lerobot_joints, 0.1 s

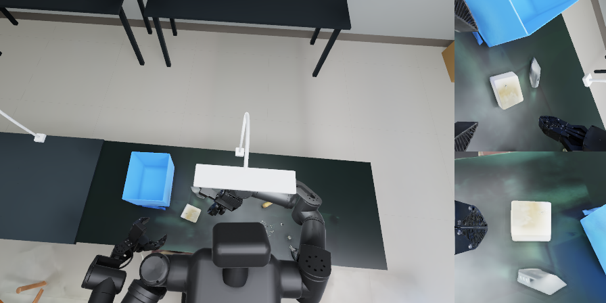R joints -56 -18 76 -102 -93 73 -25, 257 113 102, -12 40 -91, 92 -29 -25, 1. L joints 90 25 48 -144 26 11 -35, 158 333 190, 56 -41 -72, -58 -81 0, 108. Camera 51 36 1382, 38 1 -92, 7 -100 2
{"right_j1.pos": -55.5, "right_j2.pos": -17.6, "right_j3.pos": 76.0, "right_j4.pos": -101.7, "right_j5.pos": -92.6, "right_j6.pos": 73.1, "right_j7.pos": -25.2, "right_grip.pos": 1, "left_j1.pos": 89.6, "left_j2.pos": 25.3, "left_j3.pos": 47.8, "left_j4.pos": -144.3, "left_j5.pos": 25.9, "left_j6.pos": 10.6, "left_j7.pos": -34.6, "left_grip.pos": 100}

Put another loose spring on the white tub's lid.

{"right_j1.pos": -59.0, "right_j2.pos": -10.6, "right_j3.pos": 81.4, "right_j4.pos": -95.4, "right_j5.pos": -77.1, "right_j6.pos": 67.0, "right_j7.pos": -5.6, "right_grip.pos": 0, "left_j1.pos": 89.6, "left_j2.pos": 25.3, "left_j3.pos": 47.8, "left_j4.pos": -144.3, "left_j5.pos": 25.9, "left_j6.pos": 10.6, "left_j7.pos": -34.6, "left_grip.pos": 100}
